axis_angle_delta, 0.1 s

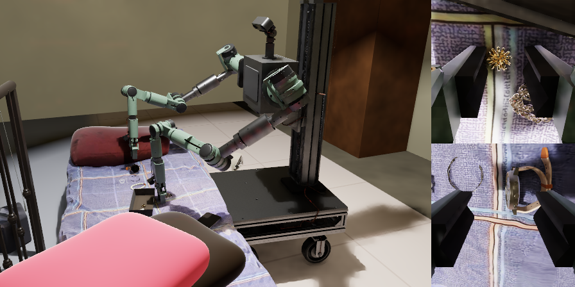R 686 -212 121, 4 16 -99, 14 -98 -15, 45. L 575 101 21, -5 -1 -100, 17 -99 0, 27. Base. Camera 669 1673 858, -20 -92 -34, -98 22 0

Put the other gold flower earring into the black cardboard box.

right position: 0.0 0.0 0.0; rotation: 0.49 0.70 0.52 0.1; gripper: 4.6
left position: 0.0 0.0 -0.1; rotation: -0.70 -0.26 0.67 0.1; gripper: 2.0
base: 0.0 0.0 0.0
